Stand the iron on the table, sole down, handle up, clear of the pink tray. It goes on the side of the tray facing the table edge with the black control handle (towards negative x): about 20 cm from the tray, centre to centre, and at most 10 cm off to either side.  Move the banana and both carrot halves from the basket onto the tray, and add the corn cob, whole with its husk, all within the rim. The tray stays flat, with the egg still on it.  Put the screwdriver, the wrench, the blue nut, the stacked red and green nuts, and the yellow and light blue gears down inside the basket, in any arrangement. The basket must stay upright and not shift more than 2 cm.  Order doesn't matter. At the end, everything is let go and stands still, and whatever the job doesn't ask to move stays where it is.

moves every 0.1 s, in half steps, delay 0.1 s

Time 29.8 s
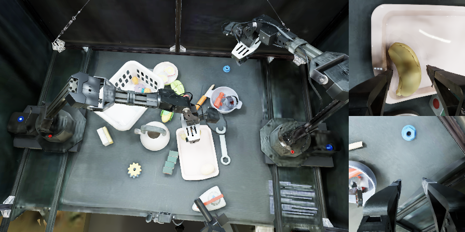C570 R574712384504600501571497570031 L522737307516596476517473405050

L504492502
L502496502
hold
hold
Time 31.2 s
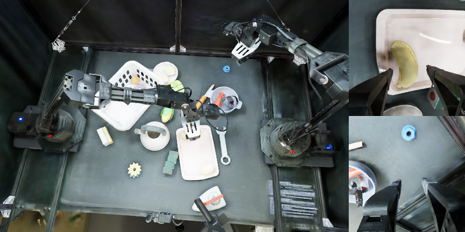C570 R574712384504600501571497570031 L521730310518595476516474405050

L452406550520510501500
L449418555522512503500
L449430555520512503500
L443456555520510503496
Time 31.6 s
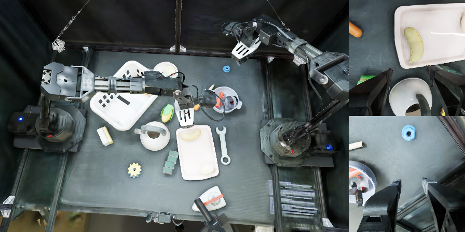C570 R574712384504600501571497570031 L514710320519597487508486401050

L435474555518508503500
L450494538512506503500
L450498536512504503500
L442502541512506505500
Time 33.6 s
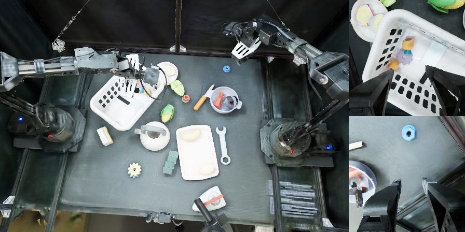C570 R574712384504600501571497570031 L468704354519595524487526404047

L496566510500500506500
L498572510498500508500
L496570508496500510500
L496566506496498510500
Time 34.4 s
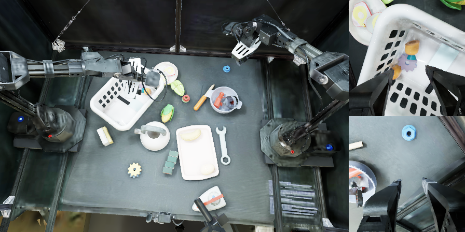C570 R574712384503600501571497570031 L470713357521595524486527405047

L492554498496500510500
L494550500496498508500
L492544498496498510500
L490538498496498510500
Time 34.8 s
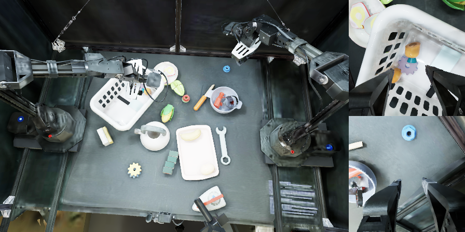C570 R574712384503600501571497570031 L471716358521595524486527405047

L488536497496498510500
L490534496498498508500
L488536497496498510500
L488536495496498510500
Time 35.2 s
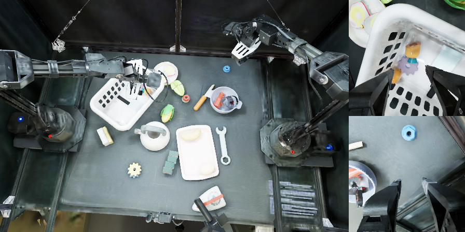C570 R574712384503600501571497570031 L470717358520595524486527405047

L490526496496498508500
L494516496
L496510498
L498504498
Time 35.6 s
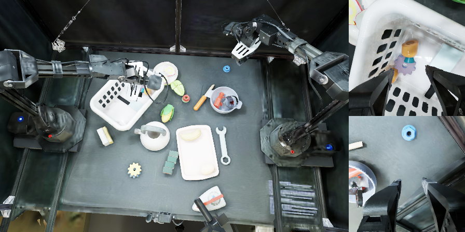C570 R574712384503600501571497570031 L469720358516596523486526404047

hold
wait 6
L498516504500498498500
L496530506500496498500
L500544510
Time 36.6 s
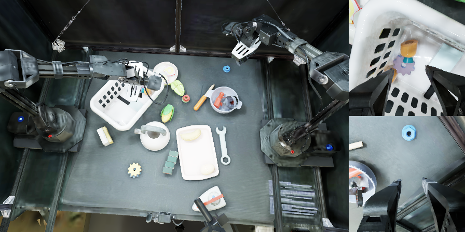C570 R574712384503600501571497570031 L469722358516596523486525404047

L505546514
L505542514
L505532512
L502526510
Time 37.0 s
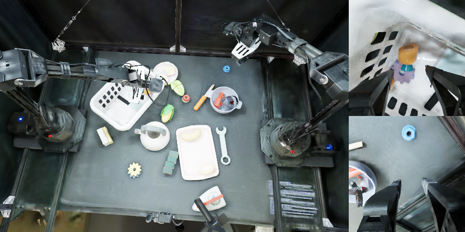C570 R574712384503600501571497570031 L470729359517596523487525404047

L502522508
L502520508
L502518508
L500518510
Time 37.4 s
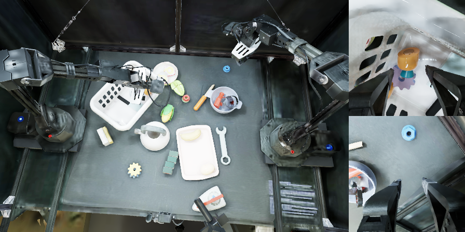C570 R574712384504600501571497570031 L471733360516596523487525404047

L500518508
L500512508
L498506506
L498502506
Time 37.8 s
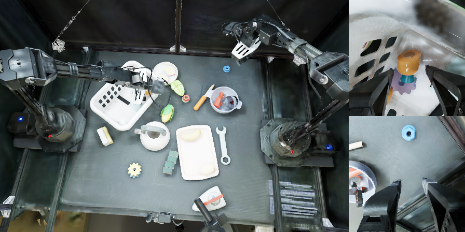C570 R574712384504600501571497570031 L471735360517596523487525404047

L498502506
L498502504
L498502504
hold
L500500502500500500460
L498500500498500500460
L500500500500500500467
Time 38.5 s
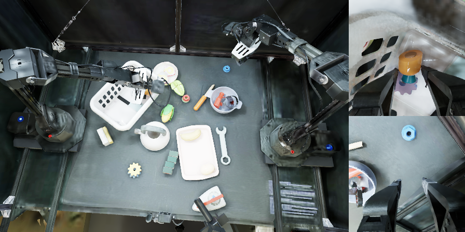C570 R574712384504600501571497570031 L471735361516596523488525404028

L500500500500500500473
L500498500500500500473
L500500500500500500473
L498486500
L496472500
L496444496
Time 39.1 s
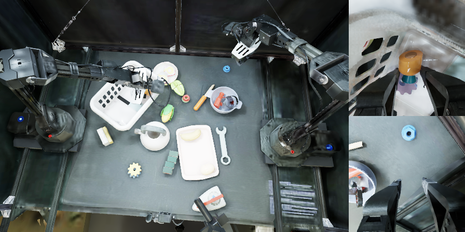C570 R574712384504600501571497570031 L470735361515596522487524404028

L502416496
L512396489
L519386481
L523384475
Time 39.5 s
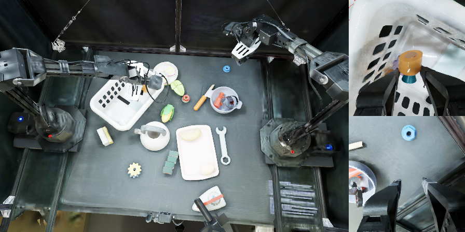C570 R574712384504600501571497570031 L468724360514596522489524404028

L526384467502504494490
L530384463502504494490
L532386458
L545394442
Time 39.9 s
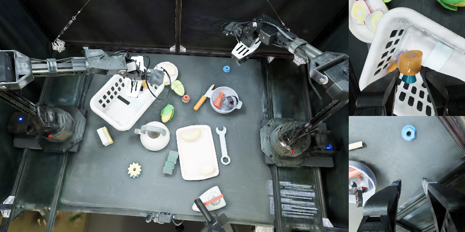C570 R574712384504600501571497570031 L471707355514596523488524404028

L555404427
L560426419
L558450421
L555468429
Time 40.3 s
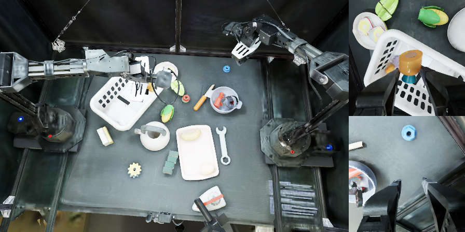C570 R574712384504600501571497570031 L479694344515596523488525404028

L555478429
L557486427
L559488427
L542490448
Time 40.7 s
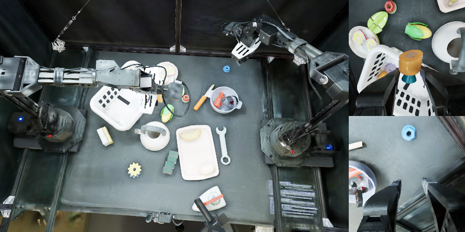C570 R574712384504600501571497570031 L487692332515596523488525404028

L542490448
L547496444
L553498431
L554502423
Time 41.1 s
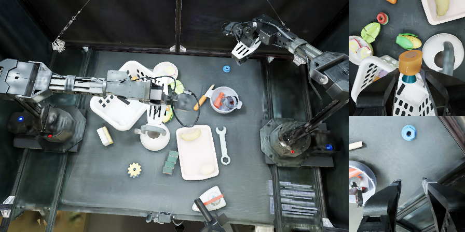C570 R574712384504600501571497570031 L495693322515596523488525404028

L554506425
L553506431
L549512436
L551518435
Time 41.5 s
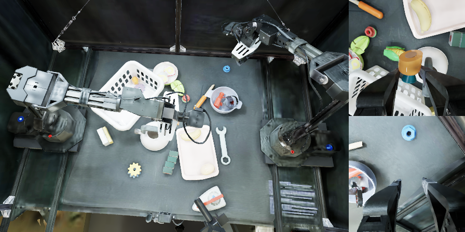C570 R574712384504600501571497570031 L504697311515596523488525404028

L547520438
L543532442
L541540446
L544544448
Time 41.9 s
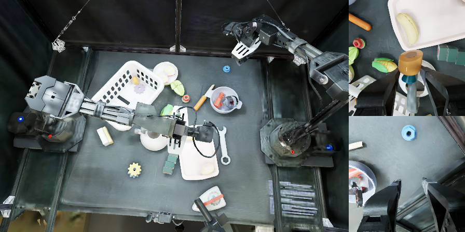C570 R574712384504600501571497570031 L509703303514596524488525404028

L540550454500502494490
L534554462500500494490
L532558466500502494490
L525534475500502494490
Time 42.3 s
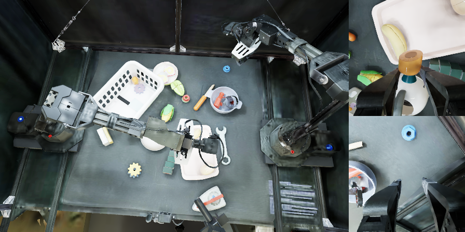C570 R574712384504600501571497570031 L515716298514596524488526404028

L523532475500502492490
L523536477500500492490
L521540477500502494490
L515532481
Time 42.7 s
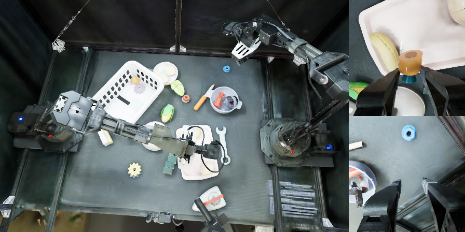C570 R574712384504600501571497570031 L517725295514596524489526404028

L511522483
L511514487
L508512490
L502508490
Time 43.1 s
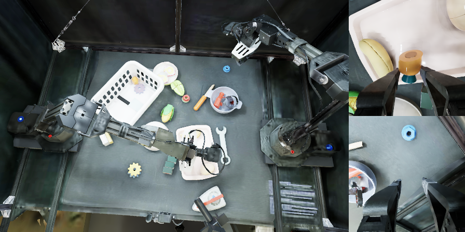C570 R574712384504600501571497570031 L519731294515596524488526404028

L501506488
L504506490
L502508490
L502508490
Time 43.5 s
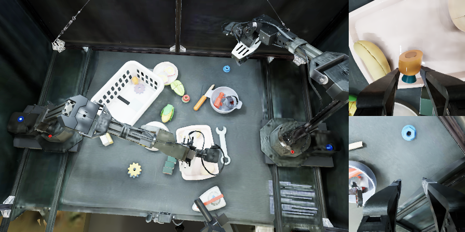C570 R574712384504600501571497570031 L519734294515596524488526404028

L501502488
L502496490
L502492490
L502492490
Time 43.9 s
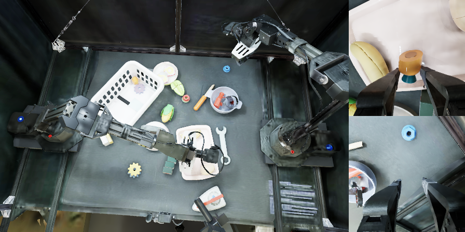C570 R574712384504600501571497570031 L519736294515596524488526404028

L502492490
L501490488500500498516
L502490490498500498516
L502492492498502498514
L502492496
L504492502
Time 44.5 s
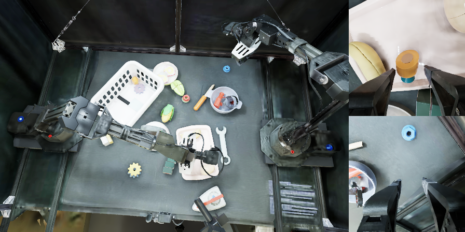C570 R574712384504600501571497570031 L519736293516596524488525404042

L502492502
L502492502
L502492500
L502492502
L502492500
L502494502
L502494500
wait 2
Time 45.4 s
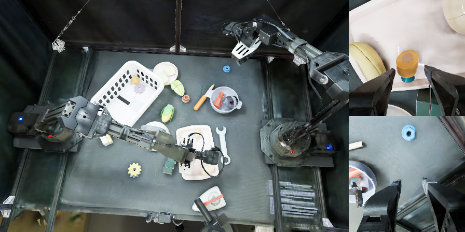C570 R574712384504600501571497570031 L519735293516596523488525404042

hold
L498486500
L498472500
L492458502502494500500
L490446506502488498500
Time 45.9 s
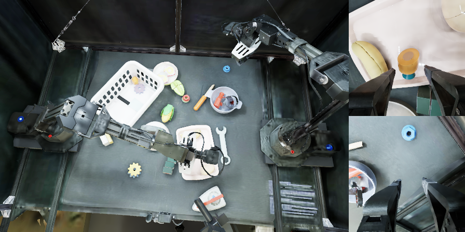C570 R574712384504600501571497570031 L518732293516596524488525404042

L487434513502474496500
L483426517502462494500
L477424525504458494500
L475428529504456492500
